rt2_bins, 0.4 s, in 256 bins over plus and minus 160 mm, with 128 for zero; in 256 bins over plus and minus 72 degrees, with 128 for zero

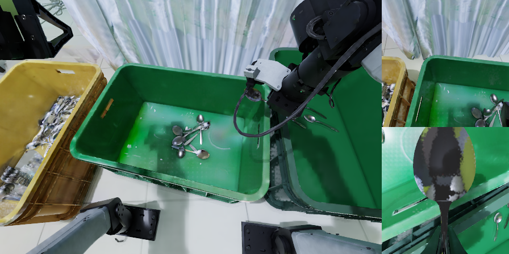R 310 -163 321, 25 5 -97, 87 -46 20, 5. L 275 283 521, 84 3 -54, 3 -100 0, 98. Camera 56 -3 653, 46 11 -88, 12 -99 -6

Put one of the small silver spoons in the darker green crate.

0 115 50 116 134 133 65 255 128 128 128 128 128 128 0
